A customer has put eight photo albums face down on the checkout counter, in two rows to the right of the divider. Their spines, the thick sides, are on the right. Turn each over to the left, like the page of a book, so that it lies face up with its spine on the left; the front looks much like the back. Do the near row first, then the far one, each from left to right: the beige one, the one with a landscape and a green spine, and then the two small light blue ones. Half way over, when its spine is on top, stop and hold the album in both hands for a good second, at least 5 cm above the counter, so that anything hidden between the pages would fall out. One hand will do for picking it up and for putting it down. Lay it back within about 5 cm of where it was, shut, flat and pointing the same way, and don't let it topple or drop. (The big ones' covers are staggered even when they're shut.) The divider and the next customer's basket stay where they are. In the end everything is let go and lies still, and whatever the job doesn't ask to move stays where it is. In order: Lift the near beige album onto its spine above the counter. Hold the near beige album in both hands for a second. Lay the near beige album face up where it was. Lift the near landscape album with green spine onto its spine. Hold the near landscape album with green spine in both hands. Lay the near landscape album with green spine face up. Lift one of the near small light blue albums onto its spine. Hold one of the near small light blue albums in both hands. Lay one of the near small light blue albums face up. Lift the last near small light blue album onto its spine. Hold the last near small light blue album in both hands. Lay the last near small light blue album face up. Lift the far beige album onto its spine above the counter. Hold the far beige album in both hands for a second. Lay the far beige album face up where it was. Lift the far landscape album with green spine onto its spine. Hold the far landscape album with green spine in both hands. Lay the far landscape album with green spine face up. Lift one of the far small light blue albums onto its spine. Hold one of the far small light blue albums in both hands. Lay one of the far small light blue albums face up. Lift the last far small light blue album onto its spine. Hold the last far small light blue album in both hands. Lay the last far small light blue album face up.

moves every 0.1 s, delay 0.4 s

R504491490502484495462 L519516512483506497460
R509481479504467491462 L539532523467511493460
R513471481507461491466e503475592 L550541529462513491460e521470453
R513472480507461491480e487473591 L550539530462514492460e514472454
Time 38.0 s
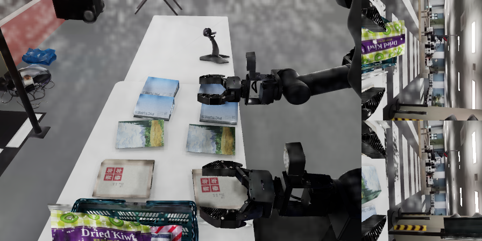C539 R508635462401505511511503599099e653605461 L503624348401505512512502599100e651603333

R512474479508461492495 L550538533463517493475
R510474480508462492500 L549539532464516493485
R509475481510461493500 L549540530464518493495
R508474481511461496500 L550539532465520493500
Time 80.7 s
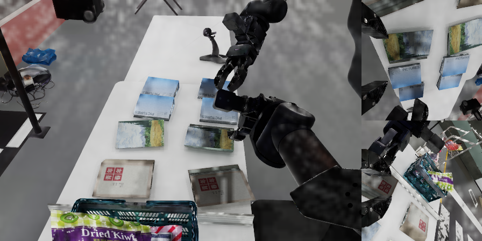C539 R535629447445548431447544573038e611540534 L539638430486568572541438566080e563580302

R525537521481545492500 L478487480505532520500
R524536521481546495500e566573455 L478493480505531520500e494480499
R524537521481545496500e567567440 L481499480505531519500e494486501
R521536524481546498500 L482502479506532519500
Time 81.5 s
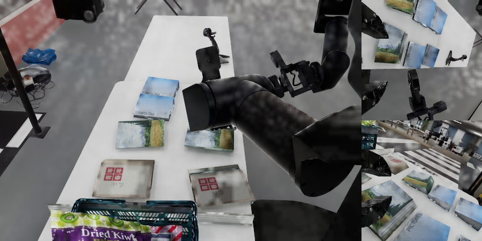C539 R551656467412547511548581534038e646585508 L525621415525559577597482482080e554557298

R510524516491527504500e511510439
R506508510498509501500
R502500504
R501501499
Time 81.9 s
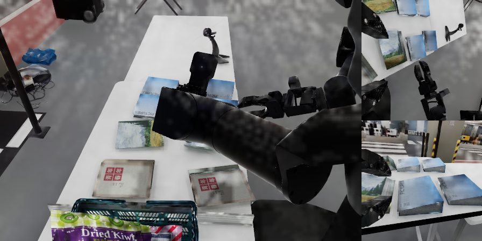C539 R557669474427550547549586485038e656599482 L521622410536560572589500455080e551558302

hold
hold
hold
hold
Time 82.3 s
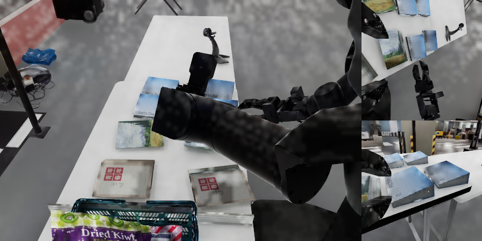C539 R559673478434551556544586474038e659602468 L520622410536560572589499455080e551558302

R510508498500500500486
R519516496500500500486
R515525499500500499489
R504529503500500499495
R496520506e487509505
R494511506e486508510
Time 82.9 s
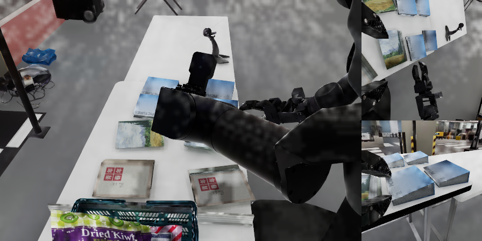C539 R562676476434550555544586474028e659601467 L520622410536560572589499455080e551558302

R490503505
R490502504
R491501505500500500494
R492500506501500500494
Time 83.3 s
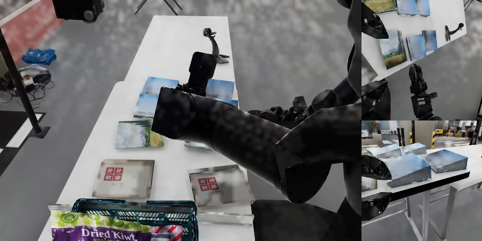C539 R563684478435551556544585473024e659602466 L520622410536560572589499455080e551558302

R496501504501500500477e492503510
R499503501500500500480e493503509
R499501498500499500487
R499499498
